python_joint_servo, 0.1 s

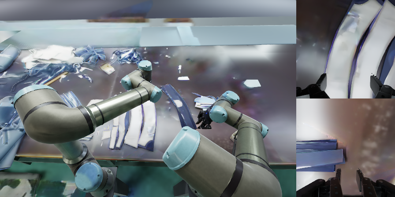R joints 49 -108 134 -106 -79 -136, 322 -339 132, -2 26 -97, -100 -8 0, 31. L joints 47 -81 99 -109 -91 -60, 487 27 209, 0 0 -100, -31 95 0, 80. Camera -93 1 915, 65 2 -76, 1 -100 -2
right.servo_j([0.851, -1.886, 2.342, -1.846, -1.385, -2.376])
right.gripper.move(0.031)
left.servo_j([0.819, -1.406, 1.725, -1.905, -1.581, -1.051])
left.gripper.move(0.080)

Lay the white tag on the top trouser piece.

left.servo_j([0.822, -1.412, 1.736, -1.906, -1.581, -1.049])
left.gripper.move(0.079)
